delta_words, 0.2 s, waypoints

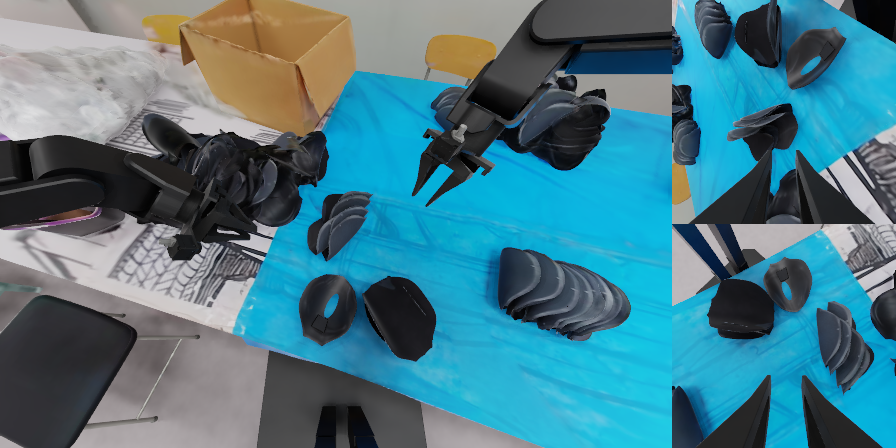R 150 306 230, -40 85 -34, -68 -2 73, 26. L -160 365 193, 70 71 -7, -66 60 -44, 20. Base. Camera 569, 0 87 50, 100 0 0

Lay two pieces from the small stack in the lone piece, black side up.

R right 0 tipaway 0 close 1 L left 1 away 2 cw 1 open 1 B500500500
